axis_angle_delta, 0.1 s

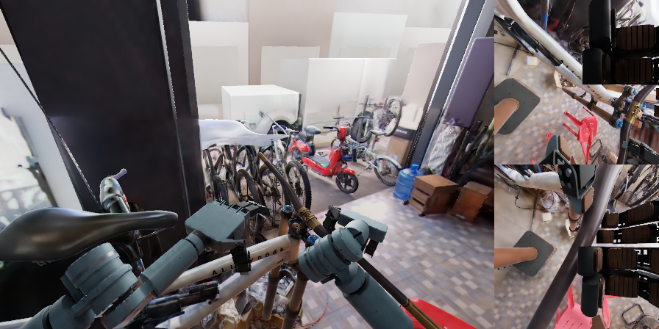R 432 -409 1198, -4 36 -93, -16 92 36, 27, tips -71 -76 105, -77 -117 114, -50 -117 107, -14 -81 61, 5 -92 53. L 424 -108 1280, -2 -14 -99, 89 -45 5, 143, tips -81 48 120, -116 207 90, -91 219 86, -12 82 60, 8 92 52. Base. Head -15 25. Camera 43 -13 1697, 87 -23 -44, -26 -96 -1

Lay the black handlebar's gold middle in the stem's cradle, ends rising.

right position: 0.1 0.0 0.3; rotation: -0.88 -0.45 -0.14 2.4; gripper: 0.0; thumb: 0.0 0.0 0.0; index: 0.0 0.0 0.0; middle: 0.0 0.0 0.0; ring: 0.0 0.0 0.0; little: 0.0 0.0 0.0
left rotation: 0.45 -0.88 -0.16 0.1; gripper: 14.5; thumb: 0.0 0.0 0.0; index: 0.0 0.0 0.0; middle: 0.0 0.0 0.0; ring: 0.0 0.0 0.0; little: 0.0 0.0 0.0
base: 0.0 0.0 0.0
head: 0.0 0.1
